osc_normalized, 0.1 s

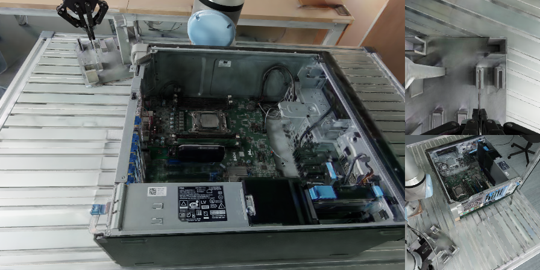R 59 -368 79, 0 1 -100, 37 -93 -1, 1. Camera 753 -122 494, -62 10 -78, 6 99 8

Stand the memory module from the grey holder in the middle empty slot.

[0.011, 0.012, 0.019, -0.001, 0.000, 0.005, 1.00]
